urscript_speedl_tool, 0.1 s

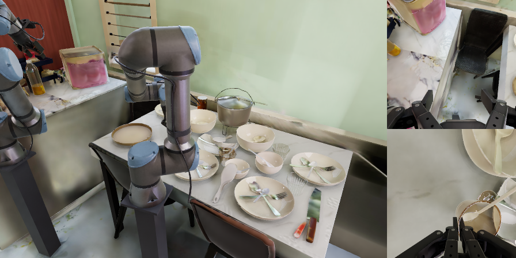R -90 693 1173, 23 97 -2, 97 -23 -10, 5. L -853 351 1402, 16 88 44, 95 -2 -31, 88. Camera 769, 0 50 87, 100 0 0

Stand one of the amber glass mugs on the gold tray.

speedl(in_tool([-0.004, 0.011, -0.044, 0.00, 0.00, 0.00]), a=5) # right
rq_move(255) # right
speedl(in_tool([0.000, 0.000, 0.000, 0.00, 0.00, 0.00]), a=5) # left
rq_move(0) # left
